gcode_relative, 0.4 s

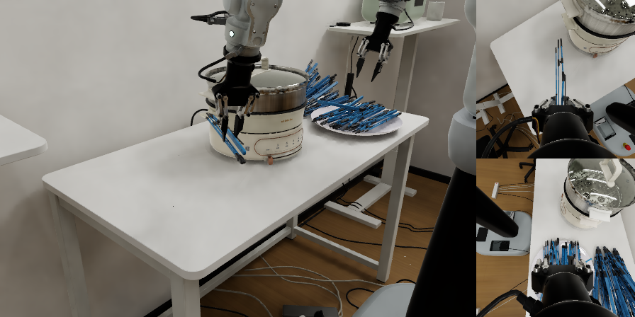R 441 -293 189, 10 33 -94, 100 -3 9, 50. L 431 339 168, 21 -4 -98, -49 -87 -7, 21. Camera -132 948 483, 61 -69 -40, -75 -66 0

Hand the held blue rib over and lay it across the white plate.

T1 G91 G1 X-5.7 Y56.8 Z47.6 A1.3 B-1.1 C0.2 S49.6
T2 G91 G1 X-25.6 Y-47.4 Z56.5 A1.4 B-1.2 C-15.3 S0.0
